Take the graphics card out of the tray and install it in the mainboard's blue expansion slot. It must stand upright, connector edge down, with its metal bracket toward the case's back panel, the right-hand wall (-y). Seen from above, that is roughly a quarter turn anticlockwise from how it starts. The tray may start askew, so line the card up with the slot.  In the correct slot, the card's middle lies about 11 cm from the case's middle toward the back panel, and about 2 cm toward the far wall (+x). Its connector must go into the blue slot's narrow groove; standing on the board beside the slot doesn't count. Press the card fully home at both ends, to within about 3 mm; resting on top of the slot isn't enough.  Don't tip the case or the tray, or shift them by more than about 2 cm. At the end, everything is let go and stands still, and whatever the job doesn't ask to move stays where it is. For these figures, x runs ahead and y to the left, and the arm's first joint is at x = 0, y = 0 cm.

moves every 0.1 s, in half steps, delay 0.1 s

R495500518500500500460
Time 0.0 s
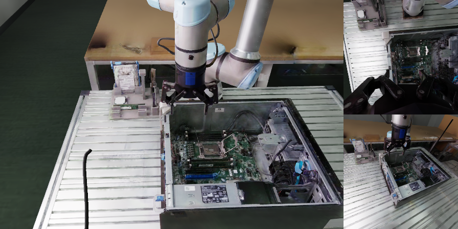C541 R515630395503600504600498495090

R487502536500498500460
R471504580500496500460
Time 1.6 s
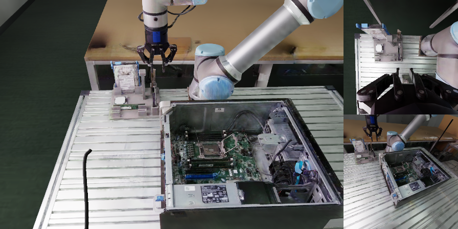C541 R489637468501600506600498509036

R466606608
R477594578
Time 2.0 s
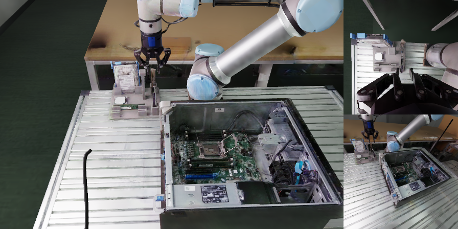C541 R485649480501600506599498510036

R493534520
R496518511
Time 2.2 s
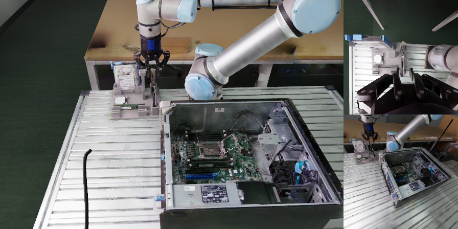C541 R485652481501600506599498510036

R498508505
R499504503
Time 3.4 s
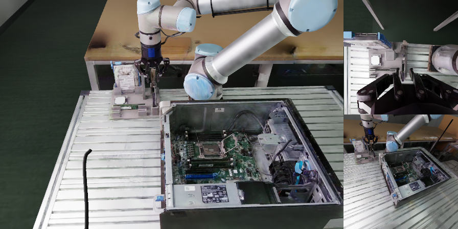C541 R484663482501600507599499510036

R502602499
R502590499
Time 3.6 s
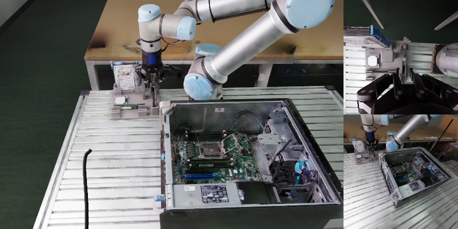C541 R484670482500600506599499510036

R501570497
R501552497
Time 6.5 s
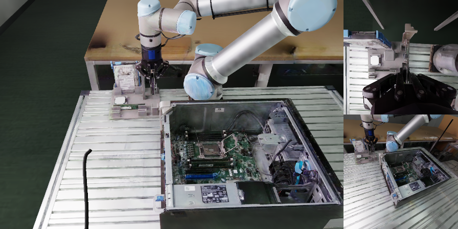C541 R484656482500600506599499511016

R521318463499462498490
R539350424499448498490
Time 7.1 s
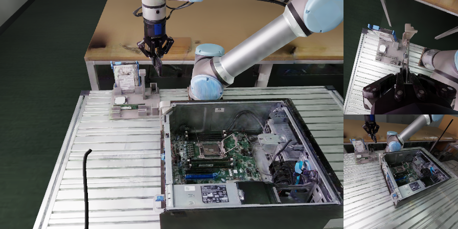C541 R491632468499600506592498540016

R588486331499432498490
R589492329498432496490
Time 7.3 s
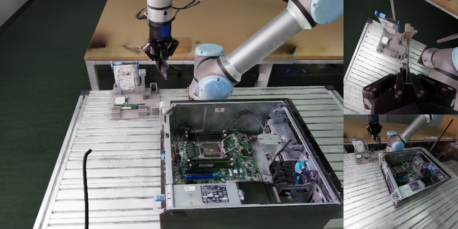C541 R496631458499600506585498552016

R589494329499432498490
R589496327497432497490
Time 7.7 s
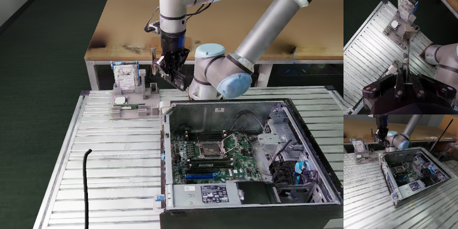C541 R506630438499600505567497574016

R590498326499430498490
R590500326499432498490
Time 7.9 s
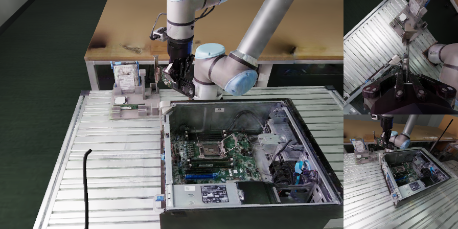C541 R511630427499600504555497583016

R590502326499432498490
R590508326497432499490
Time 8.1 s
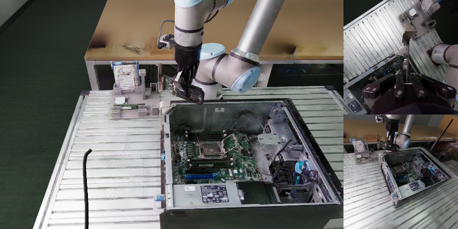C541 R516630417499600504543497590016

R590512326497432497490
R589516329497432497490
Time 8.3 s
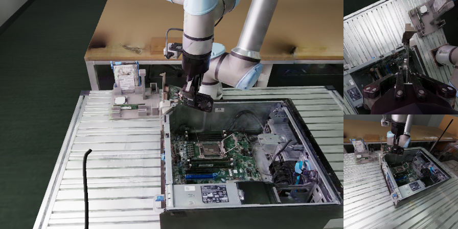C541 R522631404499600503526497596016

R588520331498432496490
R577518356499442498490
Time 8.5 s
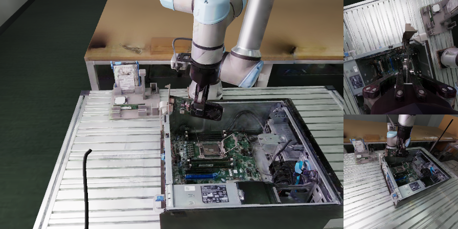C541 R526632397499600503516497599016

R565516378499452498490
R545510417499466498490
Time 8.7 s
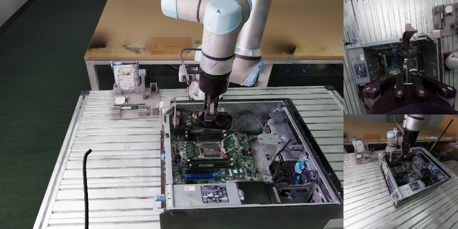C541 R531633388499600503504497600016

R528506449499480498490
R516502471499488498490
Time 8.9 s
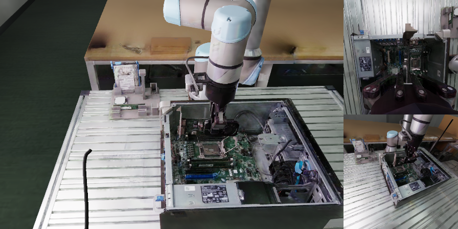C541 R533634383499600503497497600016

R509498485
R505498491
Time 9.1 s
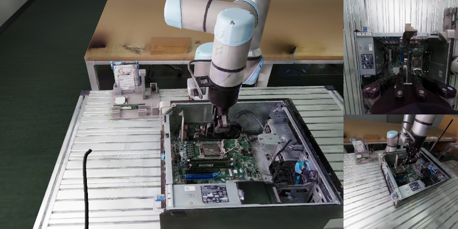C541 R534635382499600503495497600016

R502496495
R501496497
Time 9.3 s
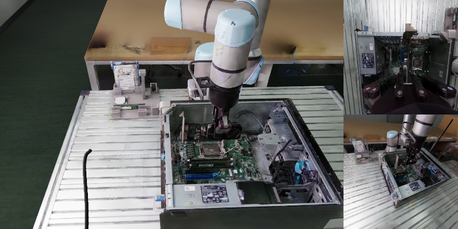C541 R534634382500600503495497600016

hold
hold
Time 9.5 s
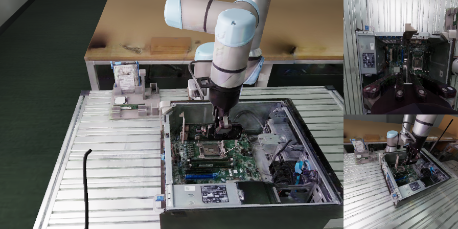C541 R534634381500600502494498600016

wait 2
R494522501
R487542499
R481582497498500501490
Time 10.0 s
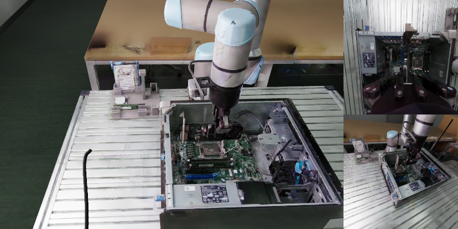C541 R534635381500600502494498600016

R477618497497500499490
R481638497
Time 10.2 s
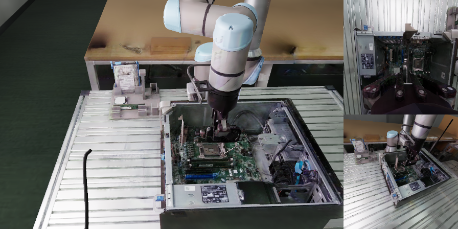C541 R533640381500600502494498600016

R487648499
R492644501
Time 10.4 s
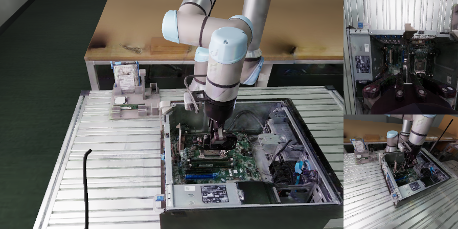C541 R531651381500600501494499600016

R494636502
R496622502
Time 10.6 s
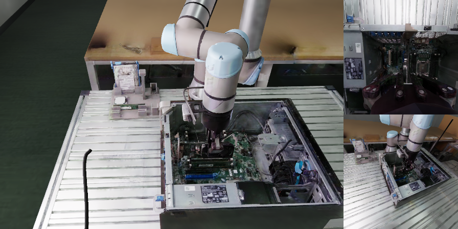C541 R531657381500600501494499600016

R497610503
R492590501
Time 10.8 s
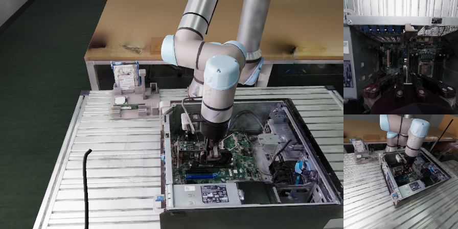C541 R531664381500600501494499600016

R486574502
R479554502
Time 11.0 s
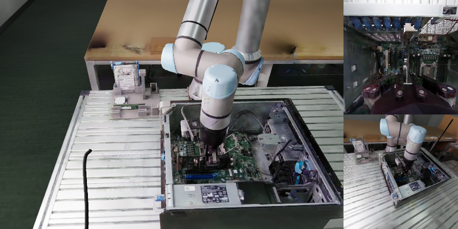C541 R531669381500600501494499600016

R477538501
R481524502
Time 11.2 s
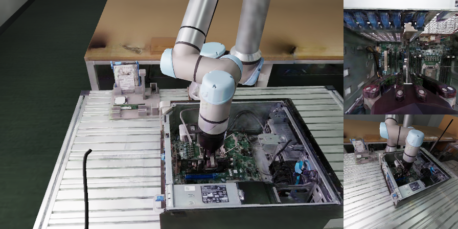C541 R529672381500600501494499600016

R486516502
R492510501
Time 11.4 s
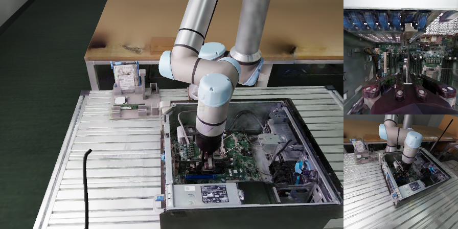C541 R528673381500600501494499600016

R496506502
R498504501
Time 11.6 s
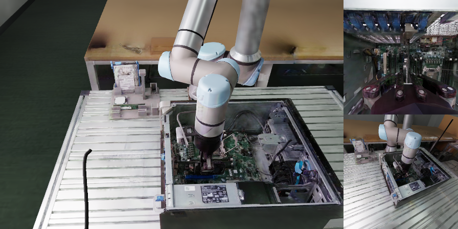C541 R528673381500600501494499600016

R499504503
R499504503
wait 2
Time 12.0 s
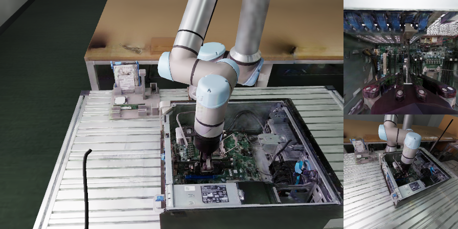C541 R528674381500600501494499600016

hold
hold
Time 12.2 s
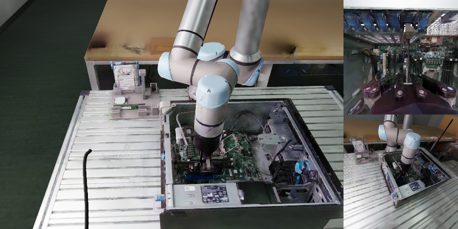C541 R528674381500600501494499600016

hold
R499502498
R499504498
R499504498
R499506498
R499506498
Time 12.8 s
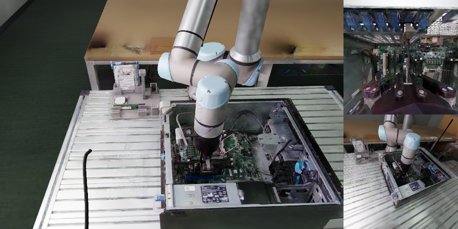C541 R527674381500600501494499600016

R500506500
R500508500
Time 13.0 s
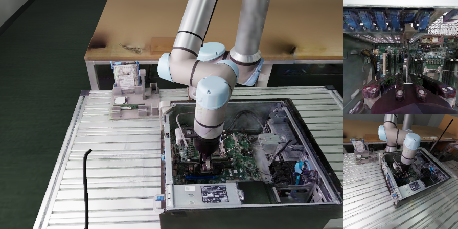C541 R527675381500600501494499600016

R500508500
R500508500
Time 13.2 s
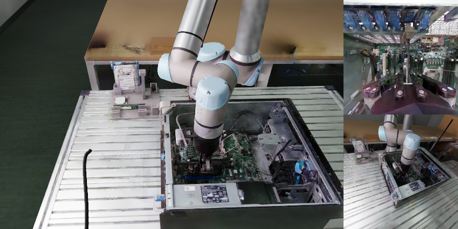C541 R527675381500600501494499600016

R500508500
R500508500
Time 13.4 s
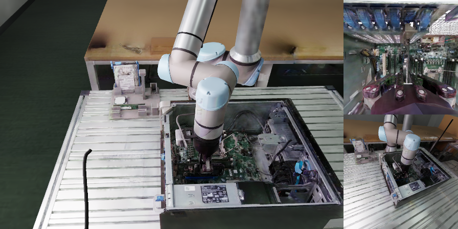C541 R527676381500600501494499600016

R500508500
R501508502
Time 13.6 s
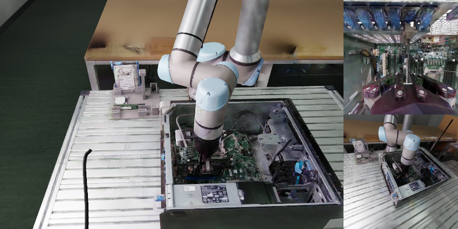C541 R527676381500600501494499600016

R501508502
R501508502
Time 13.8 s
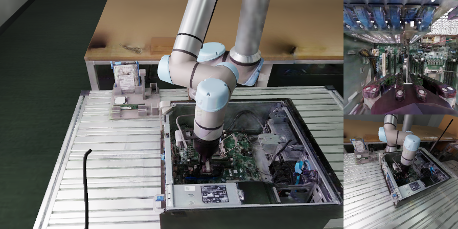C541 R527677381500600501494499600016

R501506502
hold
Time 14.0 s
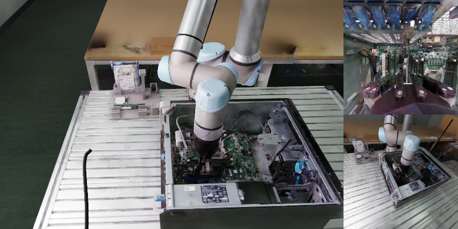C541 R527677381500600501494499600016

hold
hold
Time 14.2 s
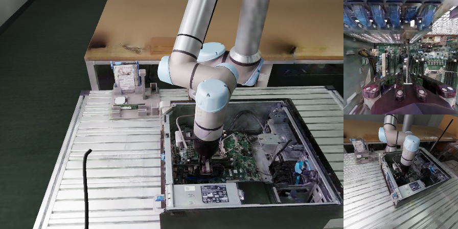C541 R527677381500600501494499600016

R501502502500500500521
R501500502500500500521
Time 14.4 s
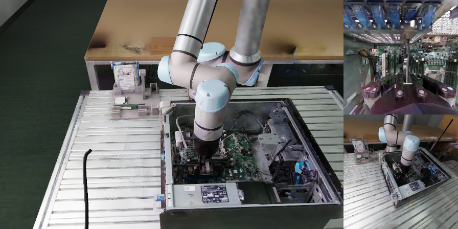C541 R527677381500600501494499600016

R501486502500500500521
R501472502500500500521
